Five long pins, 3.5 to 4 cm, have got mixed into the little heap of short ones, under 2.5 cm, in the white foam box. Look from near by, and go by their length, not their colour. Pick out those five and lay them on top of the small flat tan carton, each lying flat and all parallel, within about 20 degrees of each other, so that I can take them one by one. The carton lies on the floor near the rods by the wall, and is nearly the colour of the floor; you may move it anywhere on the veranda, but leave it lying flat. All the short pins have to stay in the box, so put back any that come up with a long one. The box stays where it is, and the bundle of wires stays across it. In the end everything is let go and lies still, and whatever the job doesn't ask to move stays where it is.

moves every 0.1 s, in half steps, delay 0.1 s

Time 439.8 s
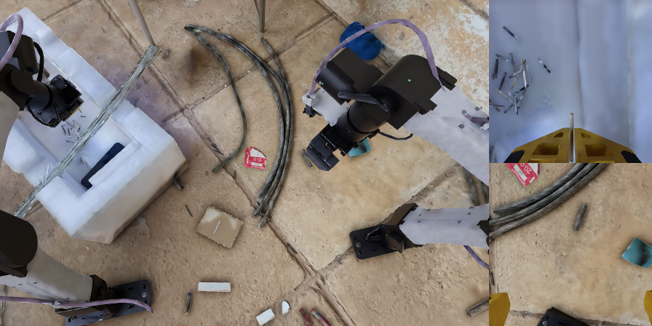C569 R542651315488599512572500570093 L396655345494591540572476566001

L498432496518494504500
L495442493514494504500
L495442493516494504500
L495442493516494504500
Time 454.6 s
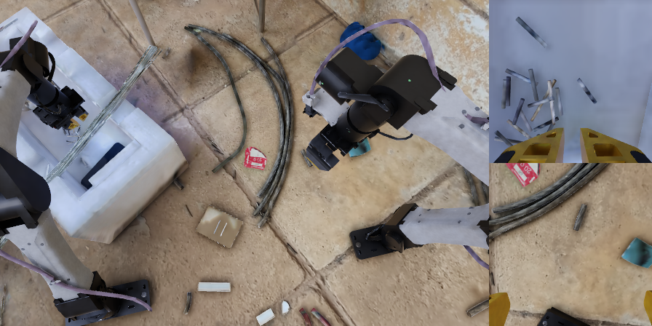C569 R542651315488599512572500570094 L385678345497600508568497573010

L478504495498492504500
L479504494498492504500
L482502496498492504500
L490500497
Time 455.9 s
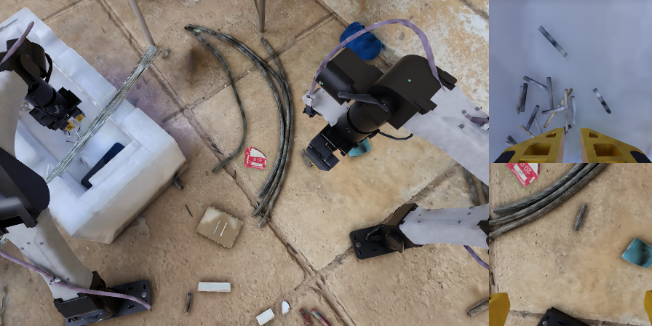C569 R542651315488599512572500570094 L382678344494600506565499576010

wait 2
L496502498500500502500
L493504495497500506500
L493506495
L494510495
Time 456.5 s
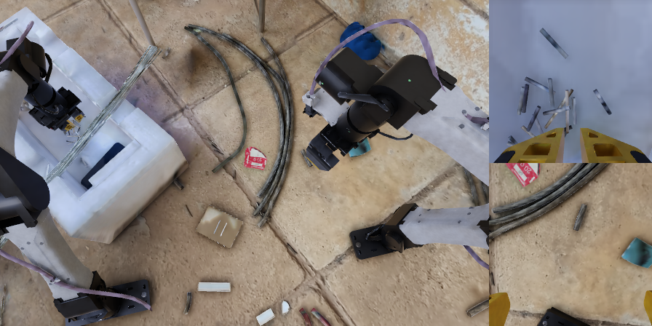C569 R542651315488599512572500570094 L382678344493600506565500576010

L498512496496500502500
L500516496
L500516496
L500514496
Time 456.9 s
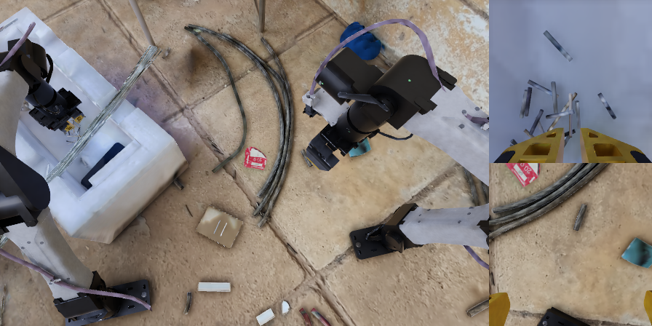C569 R542651315488599512572500570094 L381679344492600505565501576010

L500516496496500500500
L500518496
L500518496
L500512496
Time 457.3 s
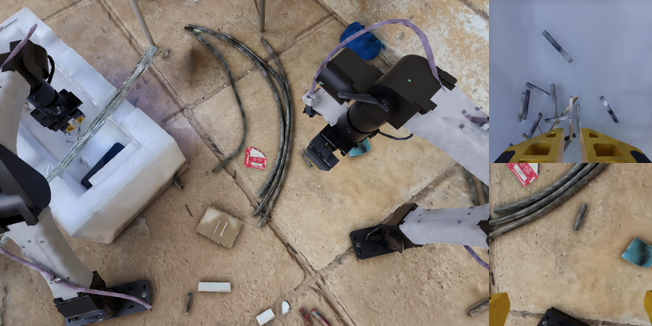C569 R542651315488599512572500570094 L381680344493600504565502576010

L500508496
L500508496
L500508496
L500508496
L500506496
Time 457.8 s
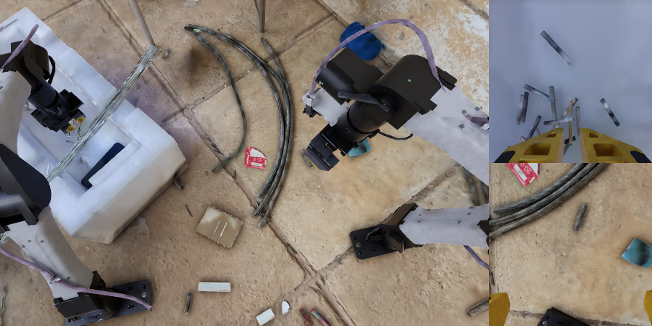C569 R542651315488599512572500570094 L381681344493600504565502576010

L500504496
hold
hold
hold
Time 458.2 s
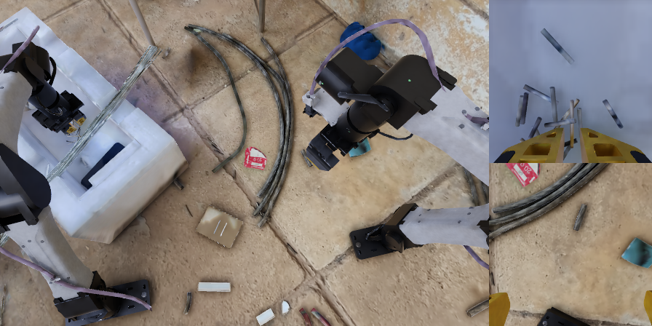C569 R542651315488599512572500570094 L381682344493600503565502576010

hold
L500500498498500500491
L500500498498500500491
hold
hold
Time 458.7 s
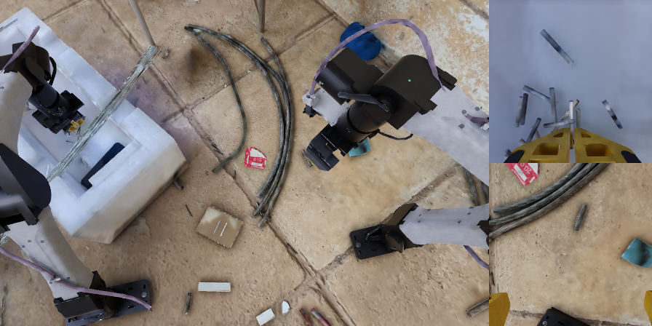C569 R542651315488599512572500570094 L381681344492600503565502576001

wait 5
L500486504504500500500
L499472506508500501500
L499448506514500504500
L499424508520502504500
L499390506527500507500
L499360506537500508500
L506338503541500511500
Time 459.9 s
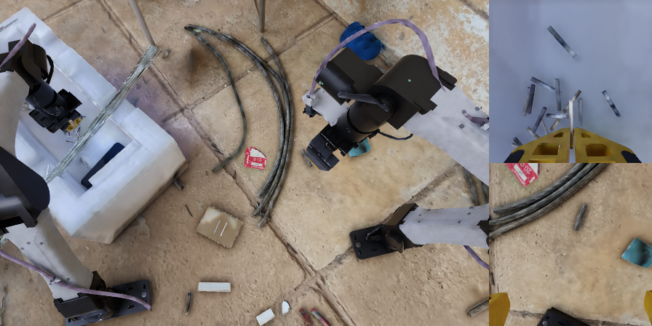C569 R542651315488599512572500570094 L381674343491599508565500576001

L512332497539500511500
L541352477527502507500
L567368459520502504500
L558404470516502504500
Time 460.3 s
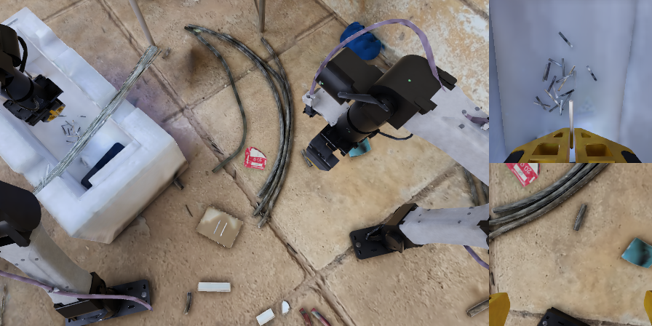C569 R542651315488599512572500570094 L385655339488598517565495576001

L535430490518500504500
L512456499514498504500
L504466498512498503500
L502466498512500501500
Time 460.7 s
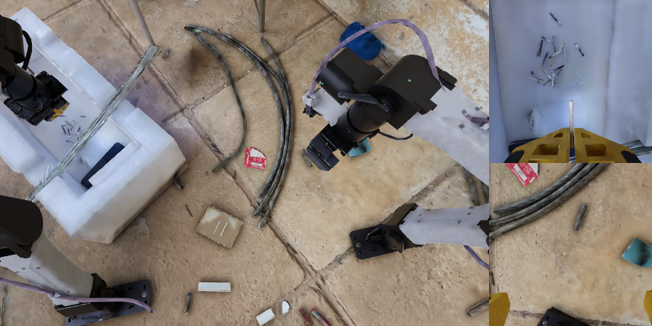C569 R542651315488599512572500570094 L390651338488597520566493575001

L502466498512500501500
L504470498510500501500
L504478500508500501500
L502490502
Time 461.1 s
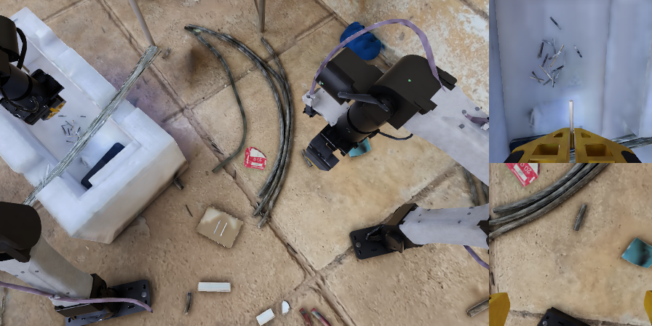C569 R542651315488599512572500570094 L390647337487596524566490575001

hold
hold
hold
L524496485498506500500
L548490465496512502500
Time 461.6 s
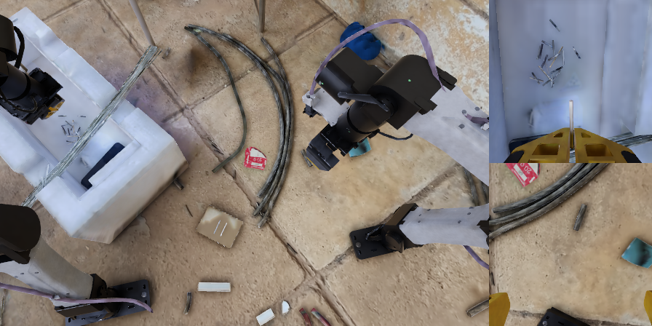C569 R542651315488599512572500570094 L390646337487596525566490575001

L557490460494512501500
L562490453492516501500
L562500447488518501500
L567504441486522502500
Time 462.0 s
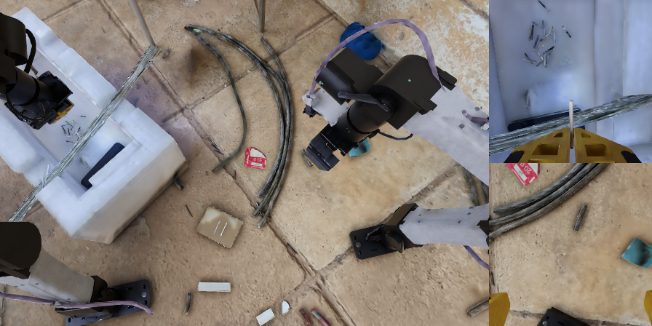C569 R542651315488599512572500570094 L400643331489596525572491569001

L571504442486524502500
L571502442486526502500
L569504442486528502500
L549508455488522503500
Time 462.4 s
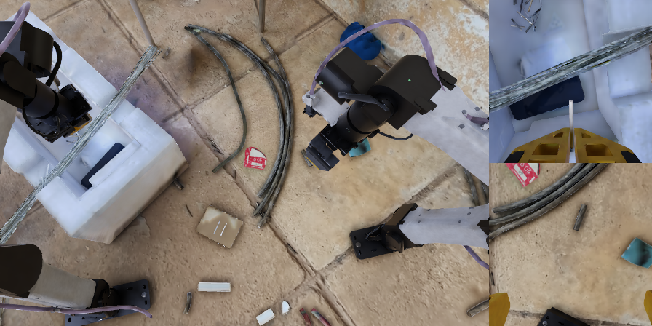C569 R542651315488599512572500570094 L413641322492597522581494559001

L550512453488524503500
L556516450488528503500
L567518441486534502500
L552514454488526503500
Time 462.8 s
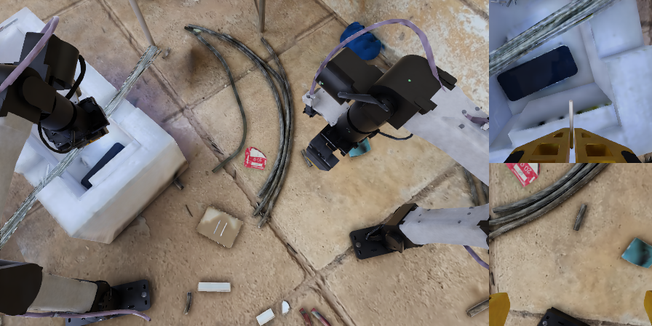C569 R542651315488599512572500570094 L422642316494598520588496548001

L550518451488526503500
L556524448486528502500
L567528441486532502500
L552524454488526501500
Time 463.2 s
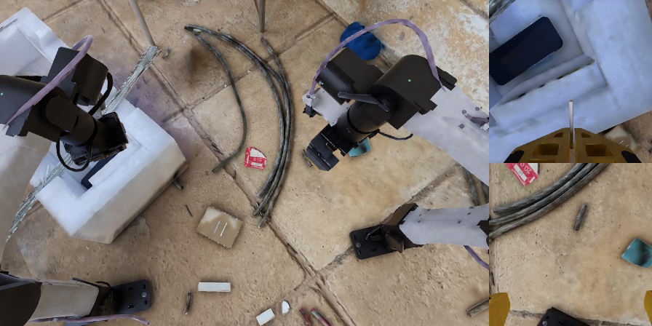C569 R542651315488599512572500570094 L432643308495598517594498535001

L549530455488526501500
L554538452488528499500
L566546447488534499500
L551538458490526499500
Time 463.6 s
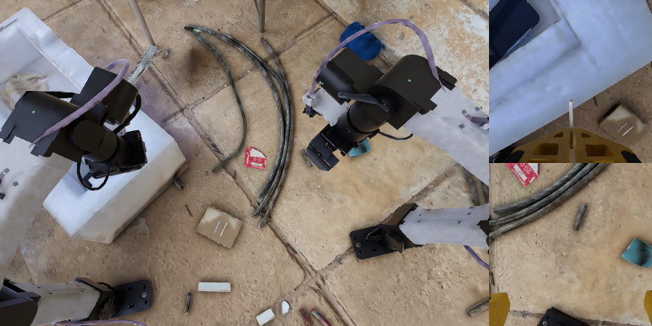C569 R542651315488599512572500570094 L441647302497599515598499521001

L549542459490526499500
L549550457490528499500
L558560448490534499500
L543548457490526499500
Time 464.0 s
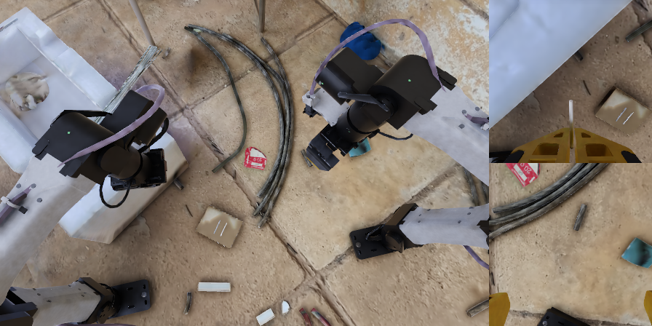C569 R542651315488599512572500570094 L449653296500599515600499508001

L541552458490526499500
L543558461492530499500
L550568451490534501500
L535556458490528503500
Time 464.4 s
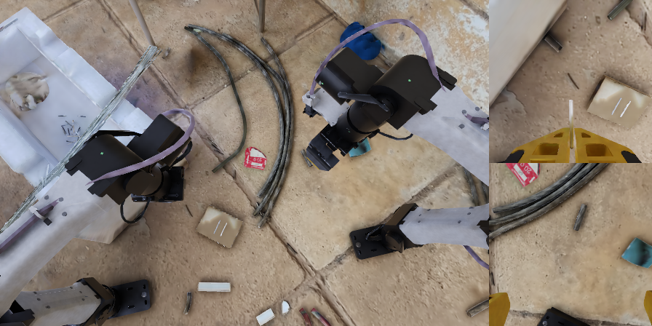C569 R542651315488599512572500570094 L457661292503599514600498493001

L533558459490528503500
L535568462492528503500
L539580454492532503500
L527568461489526505500
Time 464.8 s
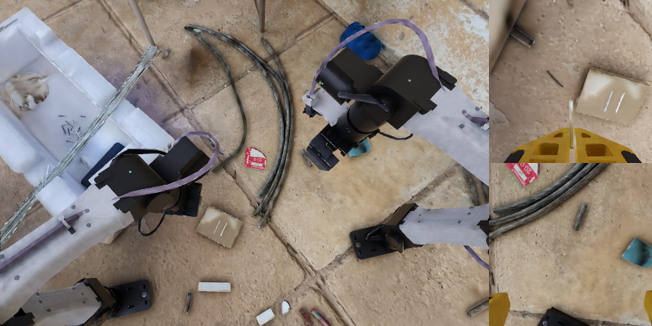C569 R542651315488599512572500570094 L464669287506599514598497480001

L524572463489526507500
L528582463491528507500
L529592457489530509500
L512570463489522511500
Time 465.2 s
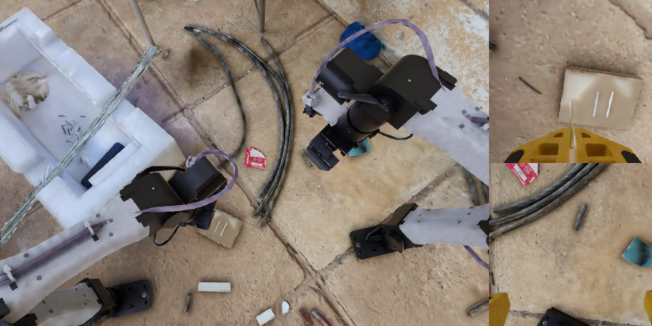C569 R542651315488599512572500570094 L470678283509599514595496468001

L505562470489518509500
L507560475491516507500
L507564473491516509500
L501562470489514511500
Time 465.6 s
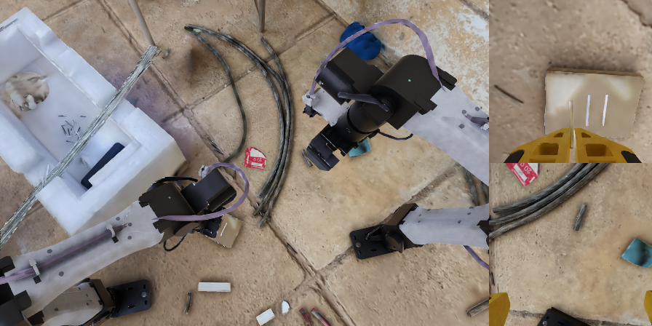C569 R542651315488599512572500570094 L473685281509599513592496462001

L499552474491512509500
L493548477489510511500
L488546479488508513500
L486546480486506513500
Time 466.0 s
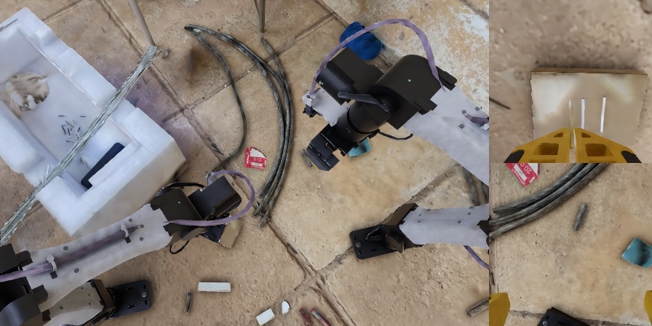C569 R542651315488599512572500570094 L474688280508599512591497459001

L486544480486506513500
L486544480486506513500
L486540480488506513500
L488534483489506511500
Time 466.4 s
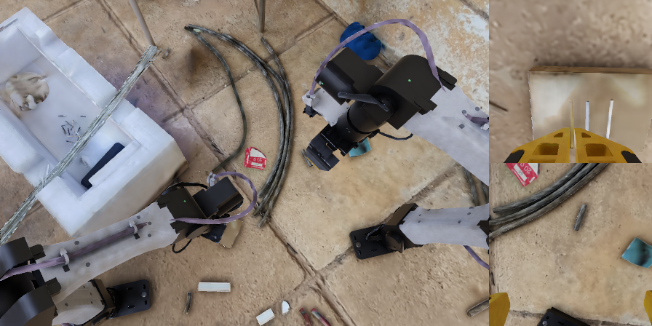C569 R542651315488599512572500570094 L473691280505599510591499459001

L490530483489506509500
L490528483491506507500
L490526483491504507500
L490526483491504507500
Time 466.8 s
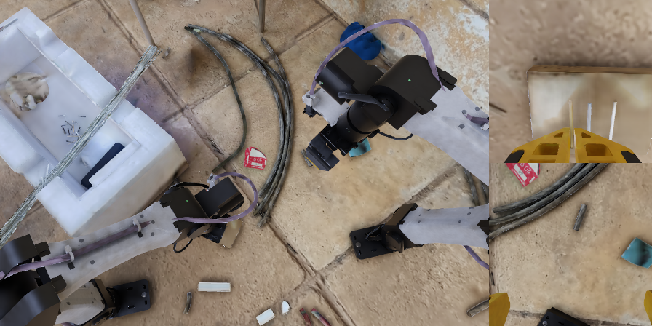C569 R542651315488599512572500570094 L473692280504599509591500459001

L492520485491504505500
L495512489494504503500
L499506494
L498504496
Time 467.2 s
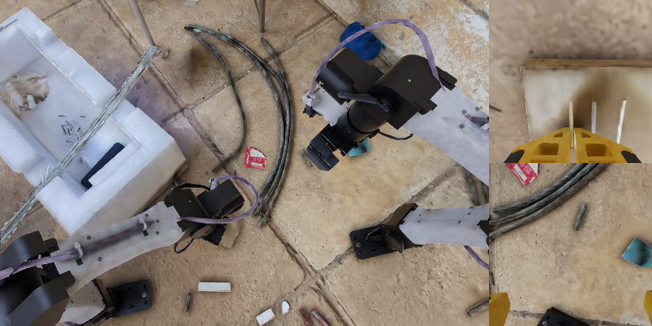C569 R542651315488599512572500570094 L472695278502600506590501457001

hold
hold
hold
hold
L498500500500500500514
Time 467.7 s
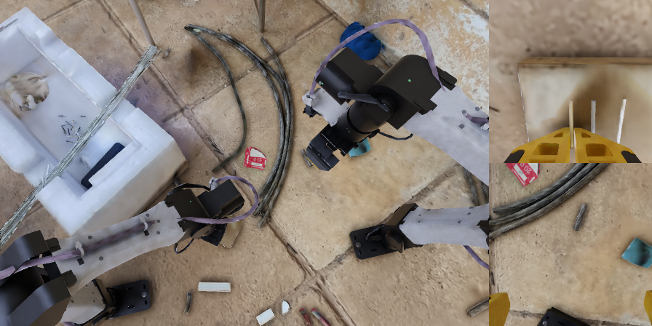C569 R542651315488599512572500570094 L472695278502600506590501457001

L500500500500500500507
hold
hold
hold
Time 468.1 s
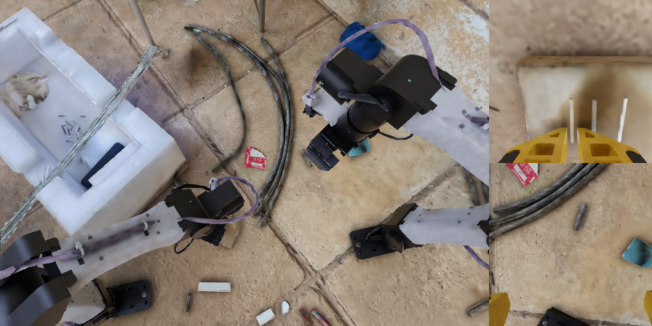C569 R542651315488599512572500570094 L472695278502600505590501457006

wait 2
L504482504505498494500
L509466507509500489500
L515438510514500480500
L518412514519498472500
L500396520517496478500
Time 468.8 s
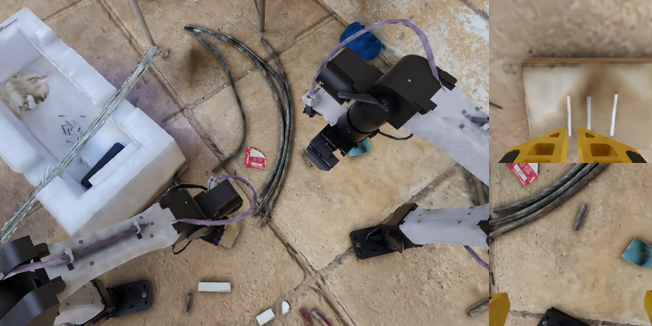C569 R542651315488599512572500570094 L473689279509599510590496457006

L479390526509494489500
L465384542507490493500
L461374562509486489500
L446374570511484489500
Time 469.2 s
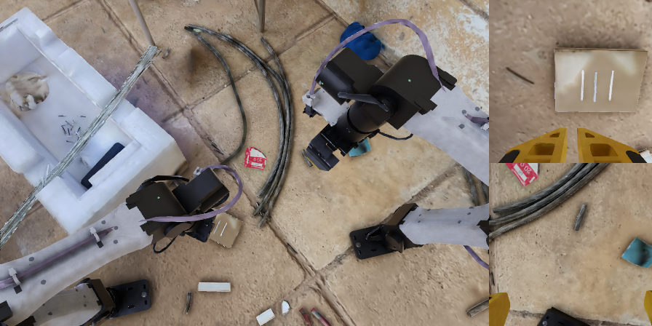C569 R542651315488599512572500570094 L466674281507599510592497461006

L435376573511484489500
L423386578511484491500
L416392579511482493500
L423412572513486495500
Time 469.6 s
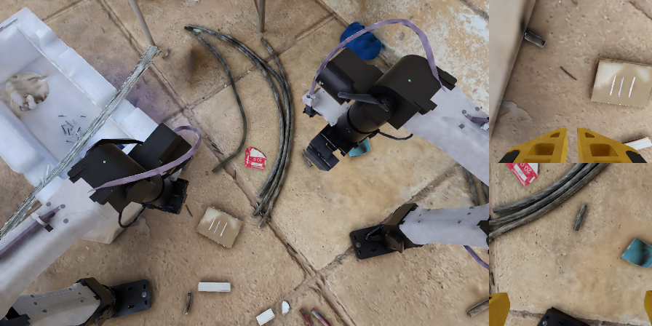C569 R542651315488599512572500570094 L452658292507599511596496474006

L434430565513488495500
L439448557508488499500
L455464545506492499500
L452468547506490499500
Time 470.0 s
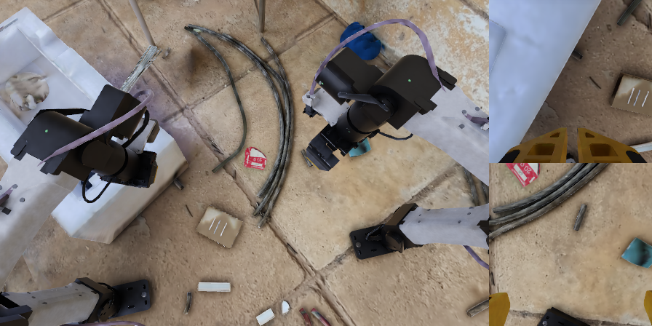C569 R542651315488599512572500570094 L442649301506599515598497482006

L444468548506488499500
L433466557506484499500
L449472544508490499500
L448476546508490501500
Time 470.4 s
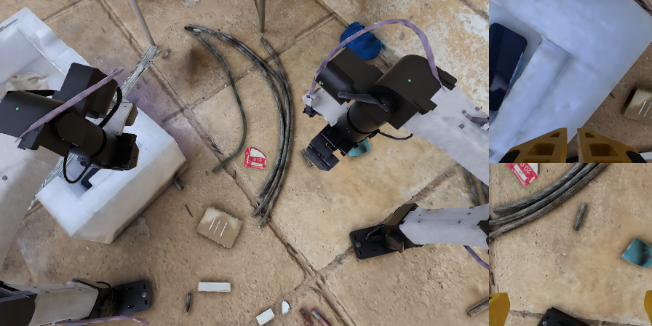C569 R542651315488599511572500570094 L432647308504599515599497490006

L442478550508488501500
L429480558508484501500
L445482544506488501500
L445486544506488501500
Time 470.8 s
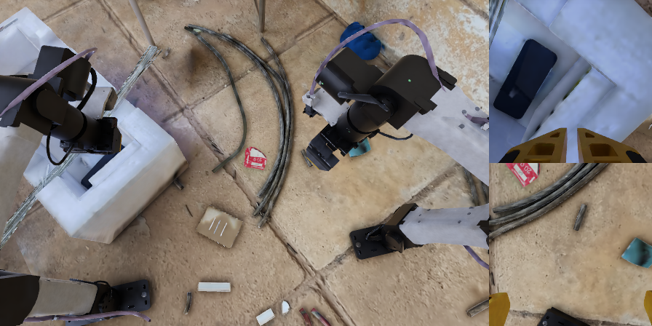C569 R542651315488599511572500570094 L423646315502599517600498498006

L440488549508486501500
L427492556508482501500
L442492546508486501500
L442494548510488501500
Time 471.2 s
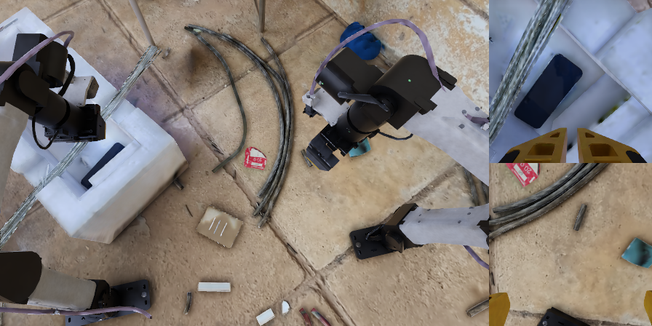C569 R542651315488599511572500570094 L414647322500599516600499506006

L438496553512486503500
L426502562512484503500
L442502548508486503500
L442506546508488503500
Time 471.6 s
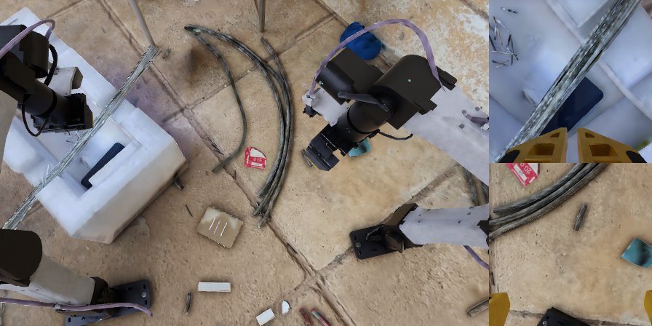C569 R542651315488599511572500570094 L405650329499598518599499514006

L438510551510486503500
L425516558512484503500
L439512543508486503500
L443518540508488503500
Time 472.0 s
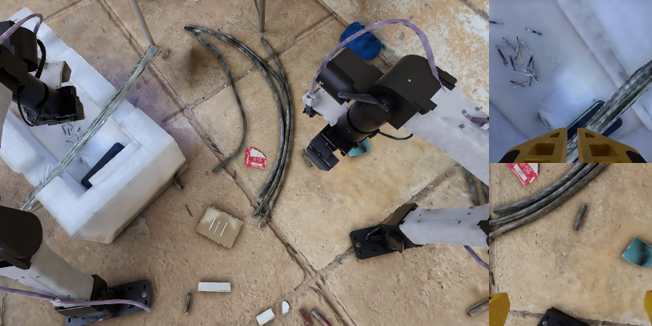C569 R542651315488599511572500570094 L396655336497598519598499521006

L442520546509488505500
L432530551509486505500
L443524538507488505500
L446526536508490503500
